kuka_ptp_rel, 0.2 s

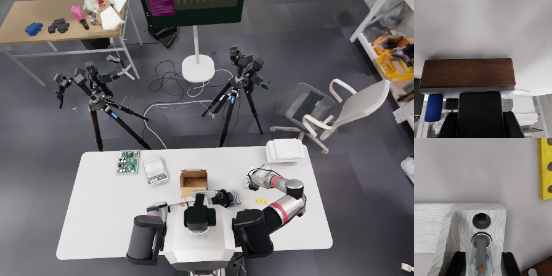R joints -52 -73 77 -90 109 -45 -119, 281 -352 73, -1 0 -100, -93 38 1, 33. L joints -39 8 -72 -77 -171 -29 79, 196 -184 73, 22 -69 -69, 95 30 0, 42. Camera 8 -41 1442, 42 -1 -91, -4 -100 -1

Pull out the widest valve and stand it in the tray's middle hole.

R: PTP_REL {A1 -1.43, A2 -4.92, A3 -0.92, A4 -6.58, A5 -0.91, A6 -2.53, A7 1.74}
R: GRIP(32.3)
L: GRIP(0.0)
